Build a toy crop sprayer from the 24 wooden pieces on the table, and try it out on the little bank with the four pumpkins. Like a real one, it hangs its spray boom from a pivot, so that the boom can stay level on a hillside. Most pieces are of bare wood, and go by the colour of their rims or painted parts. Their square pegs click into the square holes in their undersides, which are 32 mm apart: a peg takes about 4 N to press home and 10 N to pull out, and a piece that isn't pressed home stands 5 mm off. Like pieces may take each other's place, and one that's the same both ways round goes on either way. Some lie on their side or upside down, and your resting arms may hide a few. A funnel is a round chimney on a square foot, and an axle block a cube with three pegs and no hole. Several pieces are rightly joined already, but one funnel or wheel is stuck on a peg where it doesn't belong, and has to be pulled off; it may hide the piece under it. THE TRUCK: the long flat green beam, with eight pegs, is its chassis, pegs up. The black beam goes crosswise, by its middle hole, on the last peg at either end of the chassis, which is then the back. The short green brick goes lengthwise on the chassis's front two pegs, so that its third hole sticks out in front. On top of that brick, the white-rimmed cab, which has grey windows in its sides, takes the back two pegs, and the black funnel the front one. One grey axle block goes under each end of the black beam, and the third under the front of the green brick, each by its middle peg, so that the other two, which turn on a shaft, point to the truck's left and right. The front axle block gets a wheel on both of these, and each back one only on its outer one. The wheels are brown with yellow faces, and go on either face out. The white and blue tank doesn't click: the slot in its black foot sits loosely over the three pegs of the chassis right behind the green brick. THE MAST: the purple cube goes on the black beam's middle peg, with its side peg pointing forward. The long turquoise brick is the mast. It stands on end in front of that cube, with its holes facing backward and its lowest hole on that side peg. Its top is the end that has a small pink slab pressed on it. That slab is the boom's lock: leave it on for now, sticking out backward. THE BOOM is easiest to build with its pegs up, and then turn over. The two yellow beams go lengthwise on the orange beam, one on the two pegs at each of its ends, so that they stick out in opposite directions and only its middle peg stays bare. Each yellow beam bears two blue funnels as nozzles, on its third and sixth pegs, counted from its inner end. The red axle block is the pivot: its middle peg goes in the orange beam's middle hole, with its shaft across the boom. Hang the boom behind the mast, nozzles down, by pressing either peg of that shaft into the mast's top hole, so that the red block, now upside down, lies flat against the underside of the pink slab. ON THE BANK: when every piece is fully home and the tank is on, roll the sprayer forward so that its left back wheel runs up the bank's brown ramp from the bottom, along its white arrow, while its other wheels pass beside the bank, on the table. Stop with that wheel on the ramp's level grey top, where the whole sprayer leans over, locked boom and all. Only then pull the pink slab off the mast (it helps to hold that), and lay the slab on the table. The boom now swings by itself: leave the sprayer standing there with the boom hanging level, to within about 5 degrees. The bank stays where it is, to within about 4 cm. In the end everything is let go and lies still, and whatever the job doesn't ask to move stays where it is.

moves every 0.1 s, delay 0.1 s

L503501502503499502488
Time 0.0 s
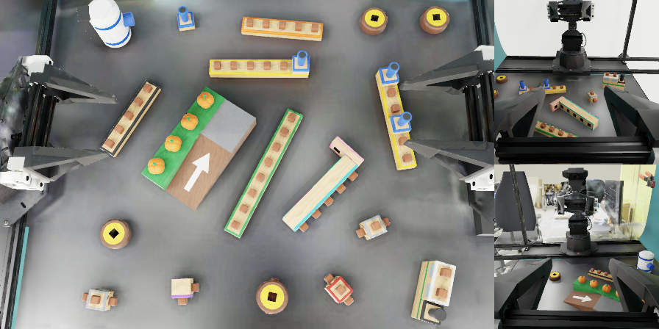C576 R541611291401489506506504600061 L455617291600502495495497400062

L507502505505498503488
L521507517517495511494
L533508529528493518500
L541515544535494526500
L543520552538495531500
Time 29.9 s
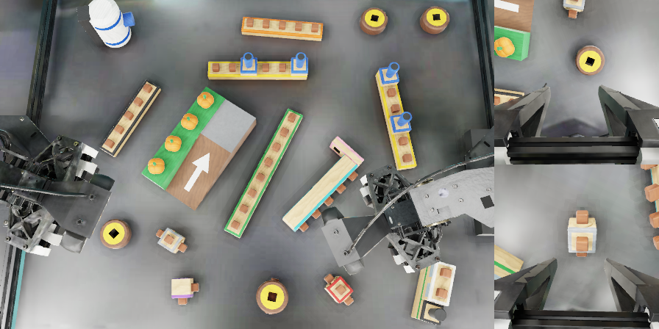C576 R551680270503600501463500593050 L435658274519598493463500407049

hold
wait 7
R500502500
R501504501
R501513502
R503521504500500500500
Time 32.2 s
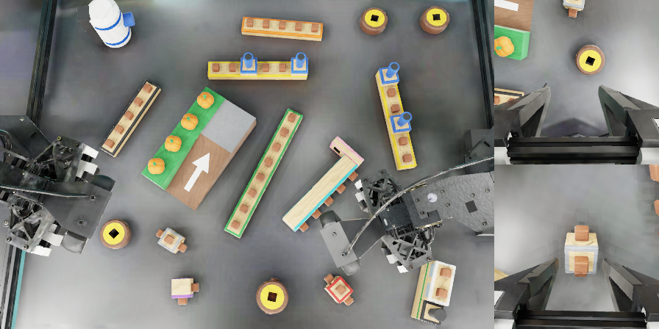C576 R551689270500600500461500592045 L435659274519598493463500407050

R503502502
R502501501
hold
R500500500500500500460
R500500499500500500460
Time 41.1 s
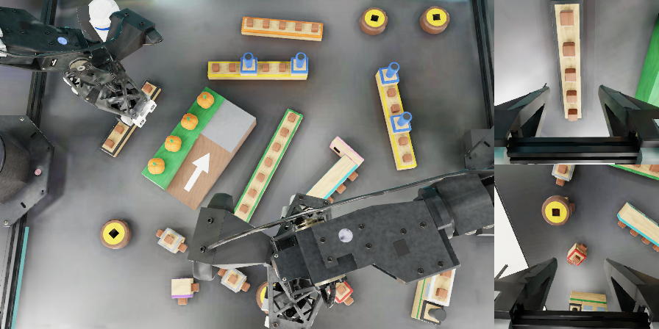C576 R513645253493600496520505598050 L439681321499600499585500447050

R566457523501480506500 L497503501
R569466523502479506500 L496501500
R572475524502479505500 L496501500
R569485523503480504500 L496501499
R566492521503481504500 L496501500
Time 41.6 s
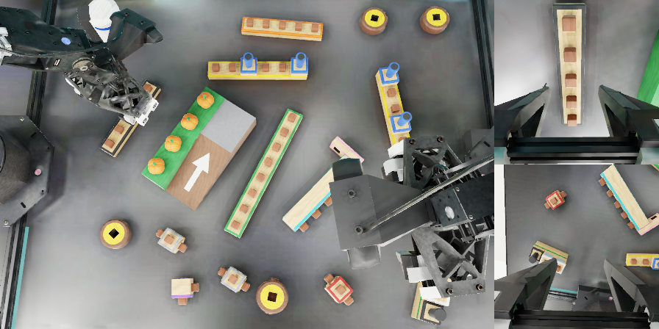C576 R542627263483598494486504599050 L439682321500600499586500448050

R545500514503486502500 L498500500
R527504507502491500500
R511507503501496498500
R504508500
R500507499
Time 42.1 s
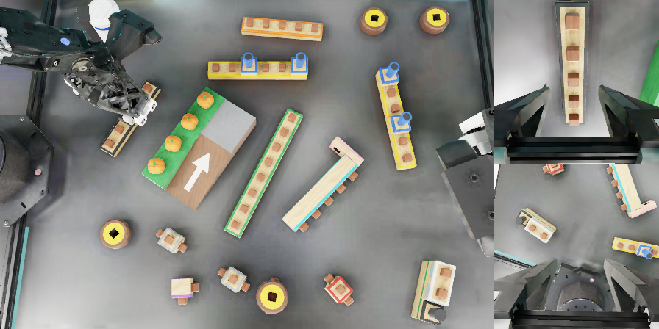C576 R558624268479597493470501595050 L438683321499600499586500448050

R499507499
R499507499
R498507499
R498506500
R499504500
R499502499
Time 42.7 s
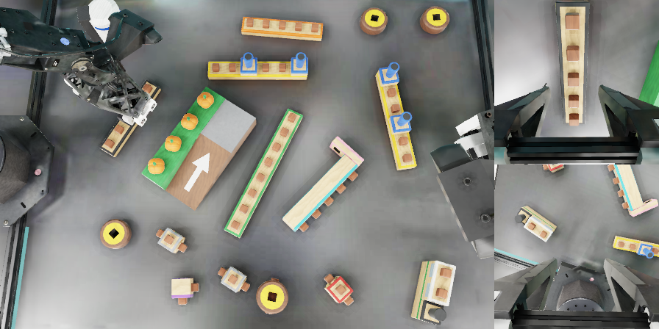C576 R558625268481598493470501595050 L438683321499600499586500449050

hold
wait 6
L499502500
L501504500
L499514501500500501500
L499523500
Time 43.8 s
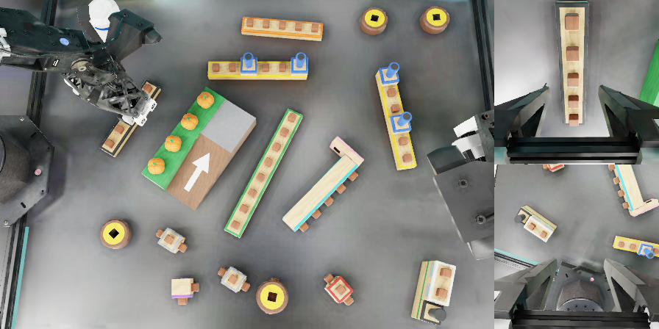C576 R558625268481598493469501595050 L438683321500600499586499448050

L498527500
L498527500
L498520499
L498513499
L498508499
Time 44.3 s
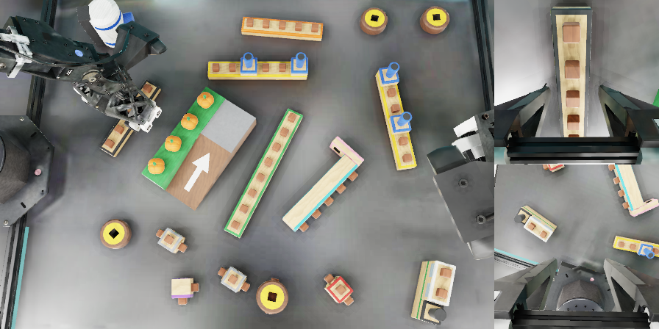C576 R558625268481598493469501595050 L438692322500600499586500448050

L497506499
L497504499
L497504499
L498504499499500502491
L498504499499500502491
L499502499499500501495
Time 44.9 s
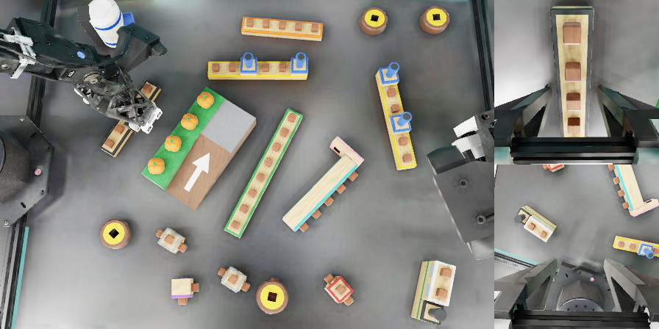C576 R558625268481598493469501595050 L438693321499600499586500448044

hold
hold
hold
L500500500500500500460
L501500501500500500460
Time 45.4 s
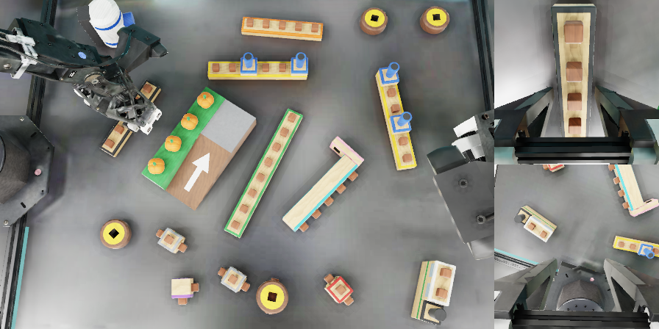C576 R558625268481598493469501595050 L438693321498600498586500448036

L501499501500500500470
L500500500500500500470
L502500501500500499470
hold
hold
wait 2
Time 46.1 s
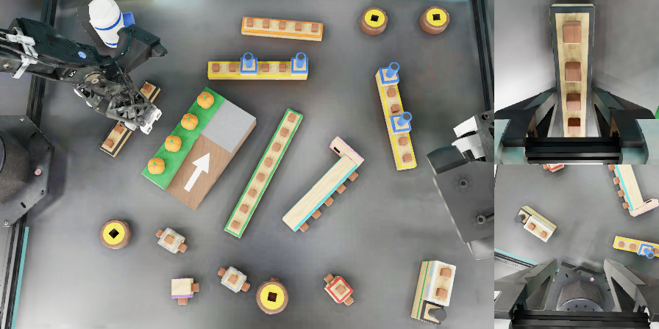C576 R558625268481598493469501595050 L438693321498600498586500448031

L501498500
L501495501
L501486501
L502476501
L512465502502502496490
L521459503503505494490
L538454502505512490490
L552451499507518487490
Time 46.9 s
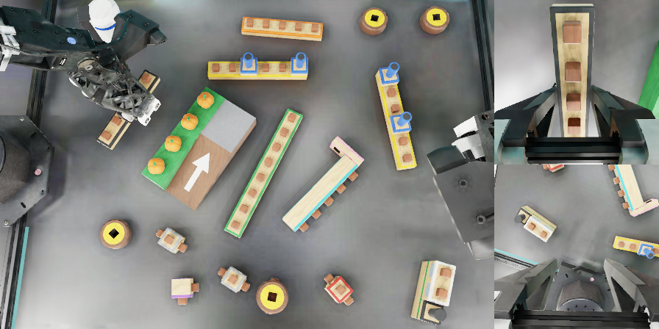C576 R558625268481598493469501595050 L441683322501600499584499446031

L562451491507524486490
L566451485507528487490
L566458473507533490490
L565467463506535494490
L561478451505538497490
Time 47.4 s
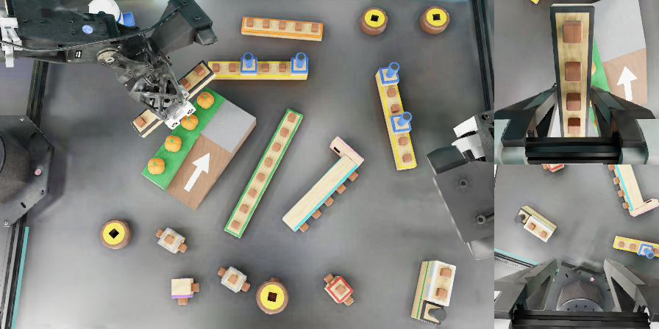C576 R558625268481598493469501595050 L466665317518598504555493417031

L557484443505540499490
L547494436505540501490
L541500430505540502490
L528513429504539506490
L517523430504538509490
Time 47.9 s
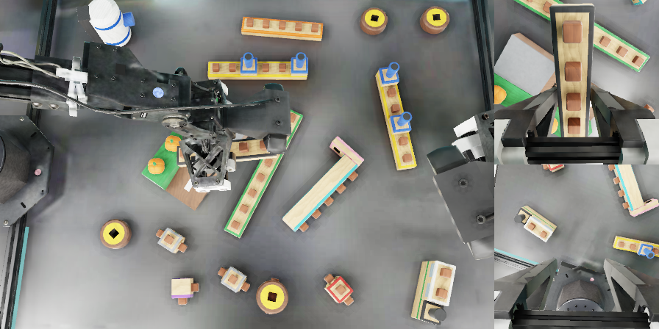C576 R558625268481598493469501595050 L486664292515599499496500400031

L505533440504532510490
L498540449503527511490
L497536467502518507490
L498530481501510503490
L501516490500504500490
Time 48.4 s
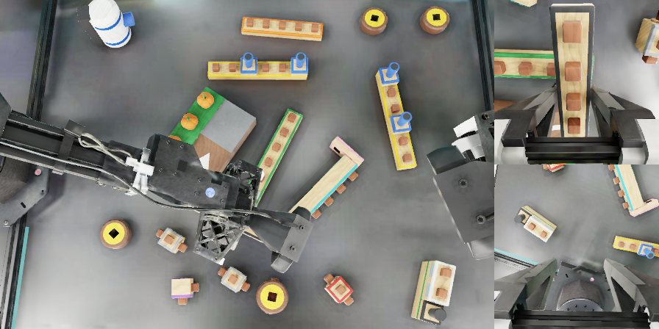C576 R558625268481598493469501595050 L486681272498600501456500410031

L502506495
L500500497
L500497496
L501496497
L500496496
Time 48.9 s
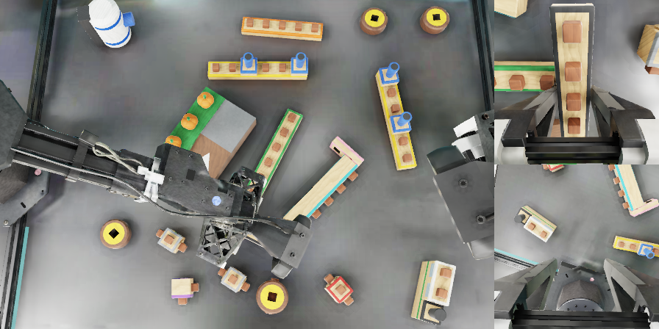C576 R558625268481598493469501595050 L487686271498600501454500411031

L500495496
L500495497
L500495496
L500496497
L500496497
L501495498
L501496499
L501496500
L501497500
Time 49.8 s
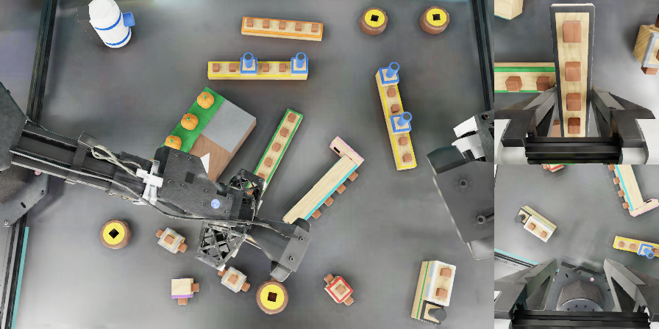C576 R558625268481598493469501595050 L487685270498600501453500411031

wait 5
L501500501
L501502502
L500503501
L500504501
L499505501
L498506502
L498506502501500502490
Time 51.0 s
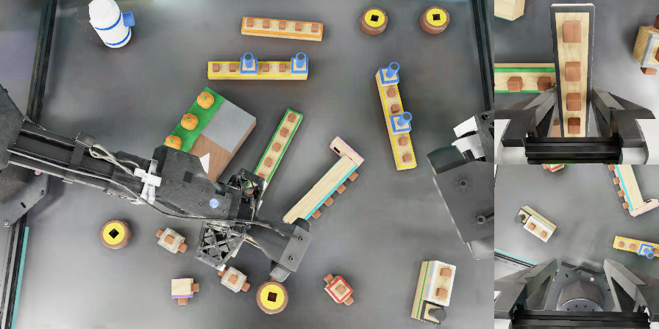C576 R558625268481598493469501595050 L487685270499600501453500412031

L498507502
L499507502
L500507501
L499507501
L499507501
L500507501
L499507501
L500505501
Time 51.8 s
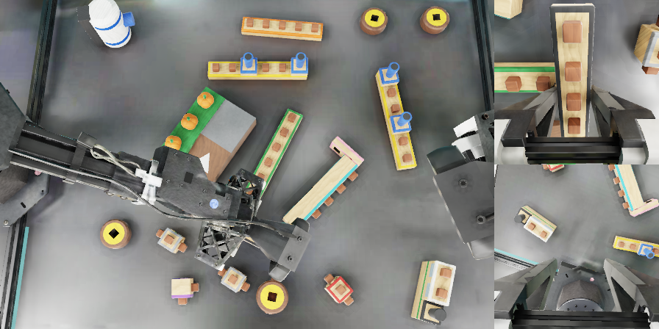C576 R558625268481598493469501595050 L486686270498600501453500412031

L500503501
L500503501
L500500500
L500500500
hold
hold
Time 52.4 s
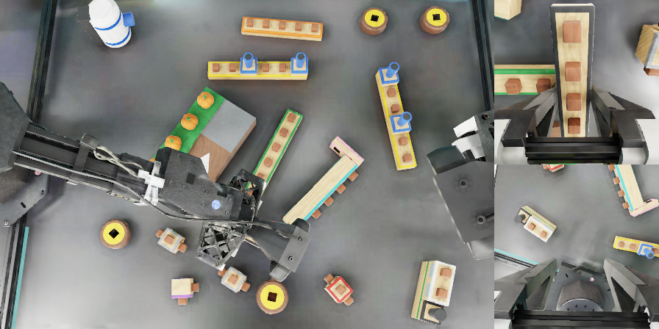C576 R558625268481598493469501595050 L486687270498600501453500412031

L500498499
L500497499
L500500500
L499503500
L498505500500500501490
L496507500
L495509500
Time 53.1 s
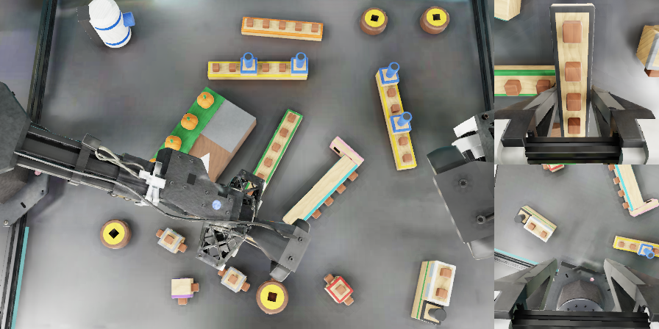C576 R558625268481598493469501595050 L486687270497600502453500412031

L494509501500500503490
L492511501501500504490
L492512501501500504490
L491512501502500503490
L490513501504500503490
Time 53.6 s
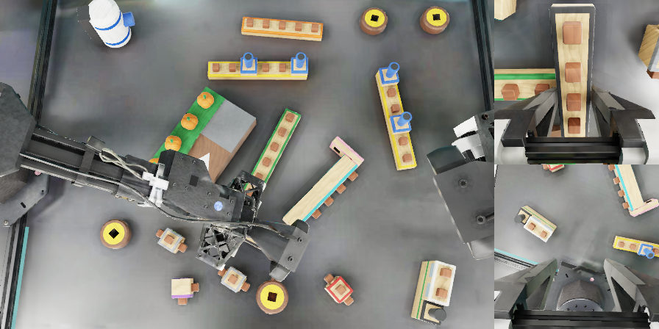C576 R558625268481598493469501595050 L486689271496600502453500412031

L491512502500500502490
L491512502496500503490
L491512501498500506490
L491512501501499508490
L491512501502499506490
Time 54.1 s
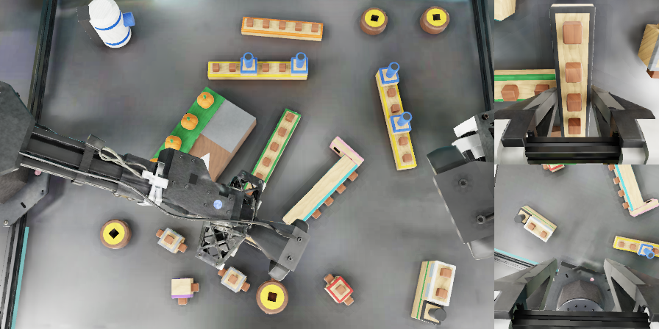C576 R558625268481598493469501595050 L486689271496600501452499412031

L491512501501499502490
L491512502
L491512502
L491512501501500503490
L491511501501500503490
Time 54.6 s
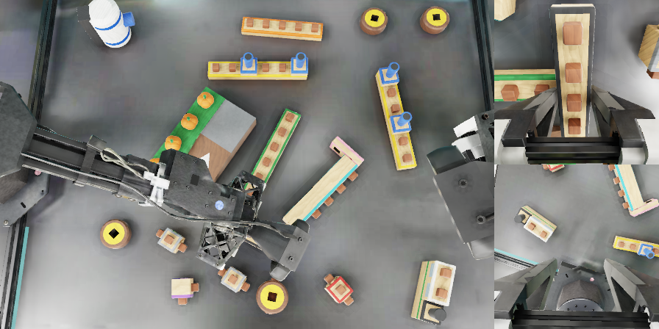C576 R558625268481598493469501595050 L486689271496600501453499412031

L492511501501500503490
L491511501501500503490
L491511501501500503490
L491510501501499503490
L491511500501500503490
L492511501501500503490
L492511501501500503490
L491511501501500504490
L491511501501500503490
L490512501501500504490
L495505500500500501490
L500498499499500499490
L502494498499500498490
L502489499
L503490499
L503490499
L503491498499500497490
L503492499499500497490
L503491498499500497490
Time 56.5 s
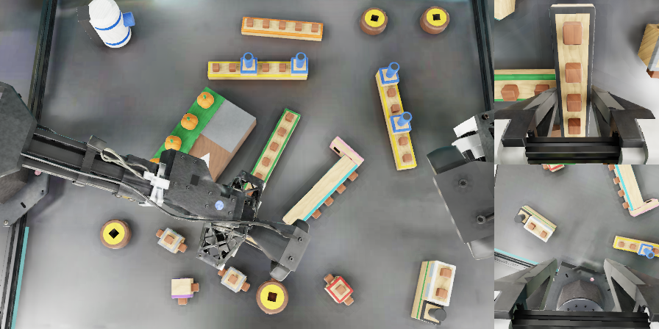C576 R558625268481598493469501595050 L486689270495600501453499412031

L502491499
L502492500
L501495499
L500498500
hold
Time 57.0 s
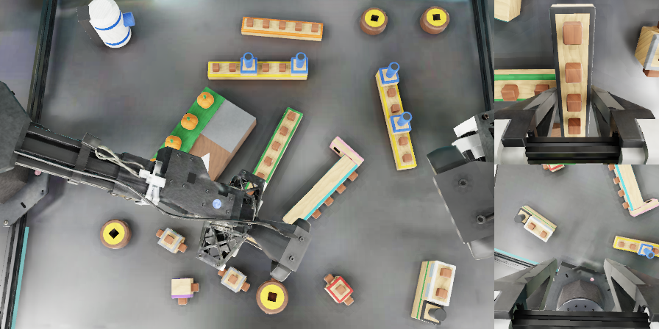C576 R558625268481598493469501595050 L487687270498600501453499412031

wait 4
L500500501
R497504497499497499500 L500497500
R494506493497493497500 L500495500
R479518482488480494500 L495482502500499499490
R465528473480470491500 L492471502500498498490
R447532474470468496500 L475459506499495496490
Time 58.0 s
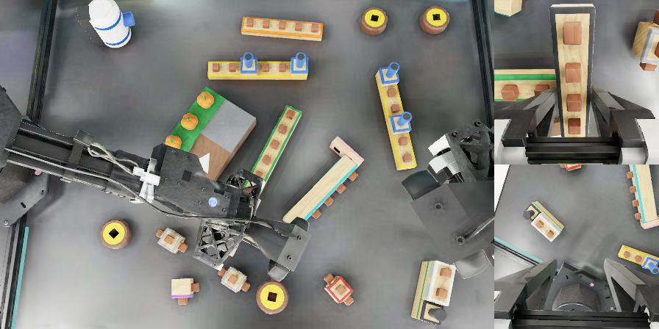C576 R554630264490598482452511587050 L486683270499600500453500412031

R437531476463469502500 L460454510499493495490
R429528490462478513500 L446454513498491494490
R425524501462486520500 L438459515498491493490
R425521516467495526500 L432470516498490493490
R426521527471501528500 L429479517498490494490
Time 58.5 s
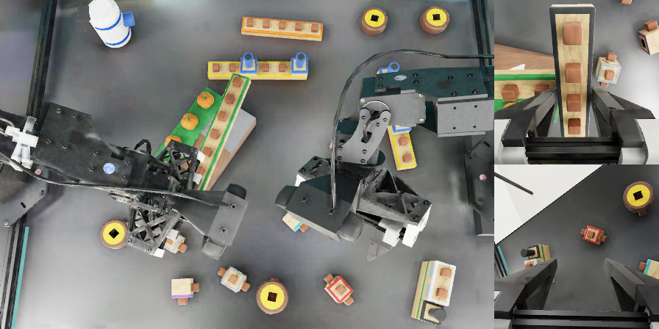C576 R526647259496575434418536545050 L465663275509600498464501407031

R431520540477507530500 L431491517498491495490
R436521548482511530500 L435500516497491495490
R446520552488514528500 L455506511498494497490
R453519554492516526500 L474508507499496499490
R468509539495512518500 L490509504500497502490
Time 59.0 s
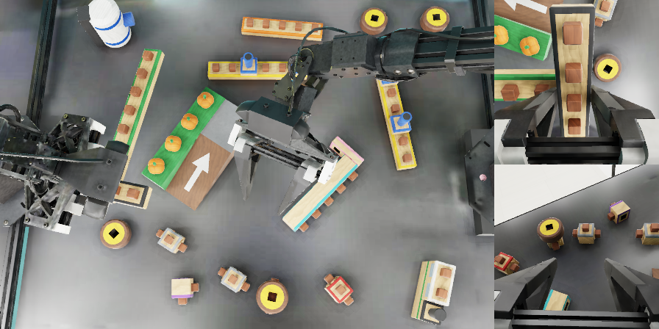C576 R499661277462545419412510547050 L439657281521598495475500403031

R480501525497508511500 L497507502501498503490
R490494511498504507500 L500508502501498503490
R495491504499502504500 L500507501501499503490
R498490502499501503500 L500507501501499503490
R498490501 L501507501501499503490
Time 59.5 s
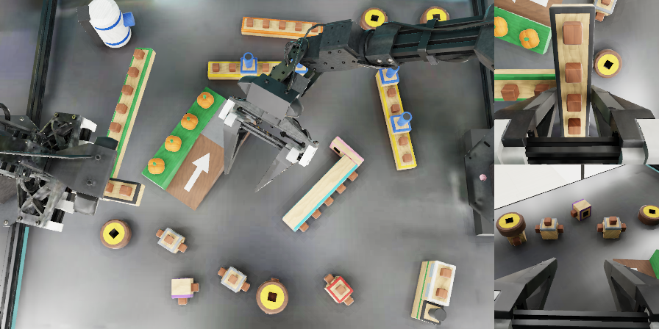C576 R492665285450538422416502555050 L437657282522597495476500403031

R499490501 L500507501501500503490
R499489501 L500505501
R499490501 L500503500
R499492501
R499493501
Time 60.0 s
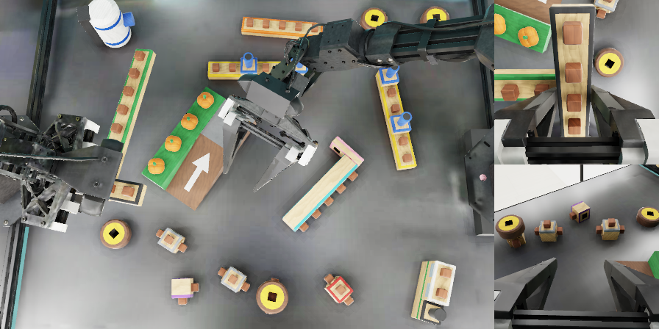C576 R492664285449537422417502555050 L437659282519598495477500403031

R500495500
R500497500
hold
hold
hold
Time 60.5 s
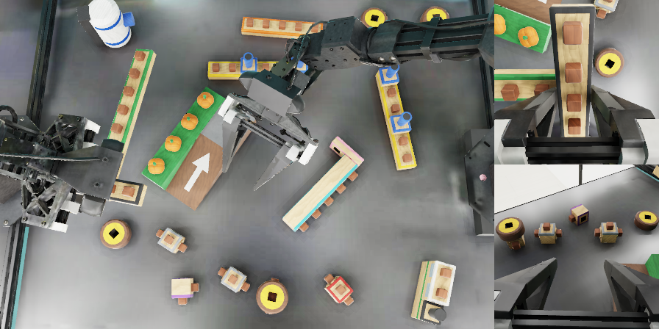C576 R492663285449536422417500555050 L437659282519598496477500403031

hold
R503496500501499498500 L504499498500501501490
R507494498501499495500 L509499495500502502490
R524480497502499484500 L529500484502506504490
R540469495503499474500 L547501473503511506490
R556466499508503465500 L559508462504515508490
R566468504513507461500 L563515457504516508490
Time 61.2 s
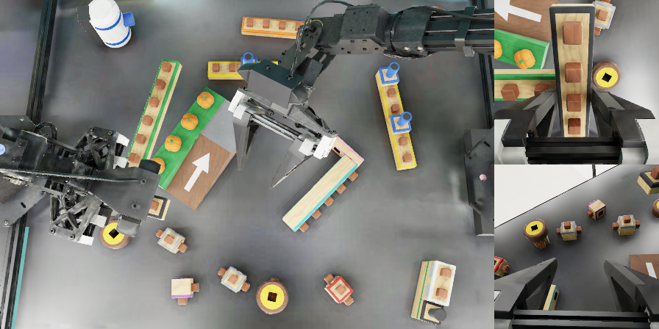C576 R501653285459548423419518555050 L447661277511599498469501405031

R569472514518517461500 L558527455504515508490
R570476521522523462500 L554533454503514508490
R568479529524531466500 L540535462503511506490
R567481534525536470500 L529534469502509504490
R564481538525542476500 L517520481501506501490
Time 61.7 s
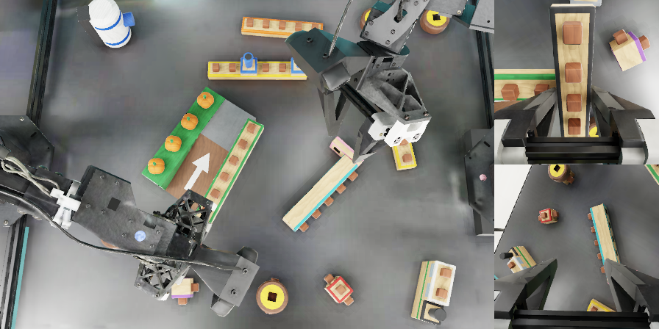C576 R531637292475585453462536585050 L469677260497600503451501413031

R562481540525545481500 L510507489499503499490
R556481539523544488500 L506497494
R551483536521542492500 L505493495499501497490
R534490526514529495500 L504493496
R519498517509517496500 L503492496
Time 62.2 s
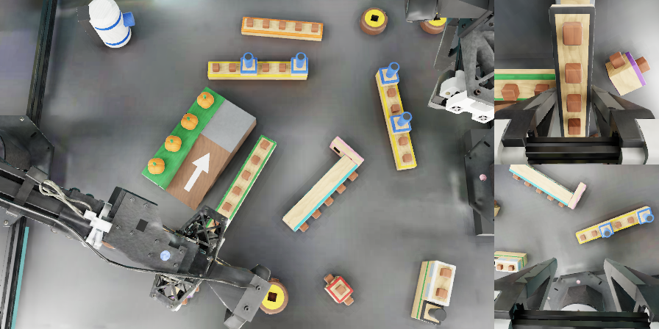C576 R557625307478598500531507595050 L471682257495600504448501414031

R507505510504507496500 L503492496
R500508506502503497500 L502492496
R498509504500501497500 L503492496
R497509504500501497500 L502492496
R496509503500500496500 L502494498
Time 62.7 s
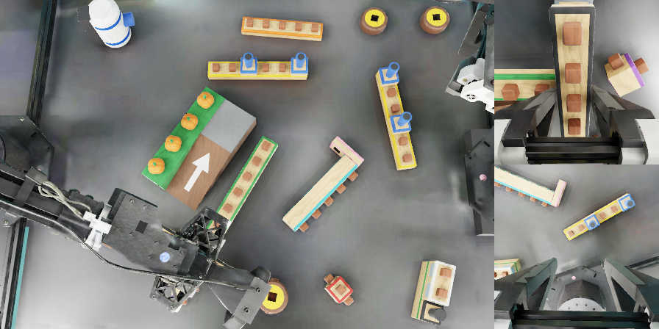C576 R561623309479597508541502591050 L472682256496600504448501415031

R496509503500500496500 L501494499
R496507503 L501495500
R497504501 L501497501
R499503500
hold
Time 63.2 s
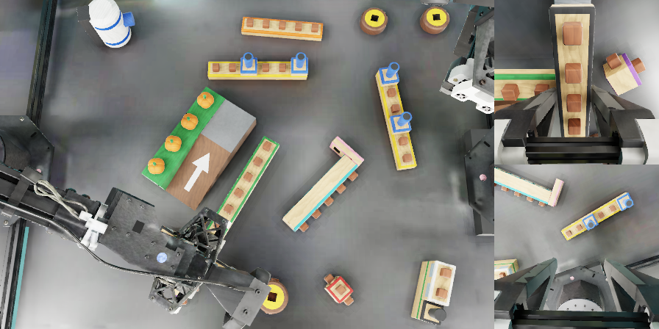C576 R560625310481598508541501591050 L472681256497600504448501415031

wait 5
L501502500
L502504501499499499490
L501504501
L499506501
L496507502501500502490
